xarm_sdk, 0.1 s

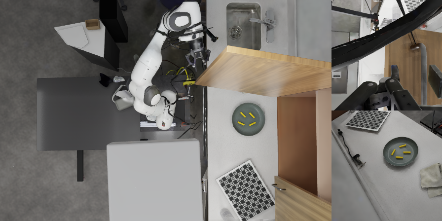R 179 214 574, 18 -88 -43, 98 21 -2, 40. Camera -26 -46 2010, 1 2 -100, 100 -1 1
arm.set_servo_cartesian([179.3, 213.9, 574.5, -176.7, 64.5, 105.2])
arm.set_gripper_position(389)

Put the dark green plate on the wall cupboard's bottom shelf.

arm.set_servo_cartesian([129.1, 202.8, 573.2, -168.0, 51.5, 120.0])
